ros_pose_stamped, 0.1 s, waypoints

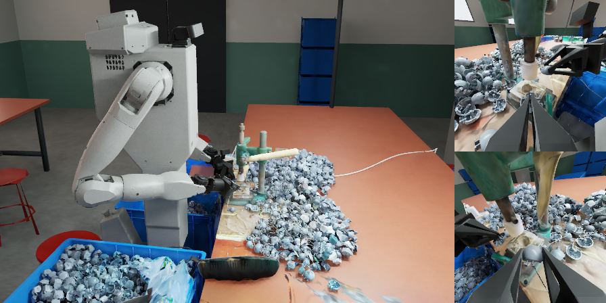R 307 42 103, 65 70 -30, 68 -71 -18, 35. L 286 159 95, 60 -77 -19, -79 -62 0, 4. Camera 466 -1688 899, -10 93 -34, 99 11 0
right_pose: {position: {x: 0.3067, y: 0.0424, z: 0.1026}, orientation: {x: -0.768, y: -0.247, z: -0.517, w: 0.286}}
right_gripper: {position: 0.0346}
left_pose: {position: {x: 0.2864, y: 0.1586, z: 0.0954}, orientation: {x: 0.694, y: -0.337, z: 0.572, w: 0.280}}
left_gripper: {position: 0.0041}

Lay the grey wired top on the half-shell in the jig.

right_pose: {position: {x: 0.3072, y: 0.0433, z: 0.1008}, orientation: {x: -0.765, y: -0.256, z: -0.516, w: 0.286}}
right_gripper: {position: 0.0284}
left_pose: {position: {x: 0.2899, y: 0.1551, z: 0.0974}, orientation: {x: 0.697, y: -0.332, z: 0.575, w: 0.272}}
left_gripper: {position: 0.0000}
